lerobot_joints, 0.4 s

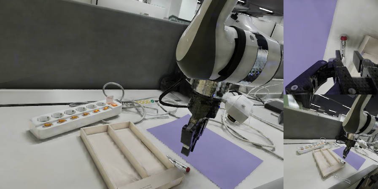R joints 4 13 -5 -158 21 171 -48, 377 -28 70, 1 3 -100, -44 90 2, 28. Camera 70 338 371, 80 -48 -35, -45 -88 18
{"j1.pos": 4.2, "j2.pos": 12.7, "j3.pos": -4.7, "j4.pos": -157.7, "j5.pos": 20.8, "j6.pos": 170.6, "j7.pos": -47.9, "grip.pos": 31}

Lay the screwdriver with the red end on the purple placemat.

{"j1.pos": 8.8, "j2.pos": 16.5, "j3.pos": -8.2, "j4.pos": -155.8, "j5.pos": 18.1, "j6.pos": 172.0, "j7.pos": -42.9, "grip.pos": 31}
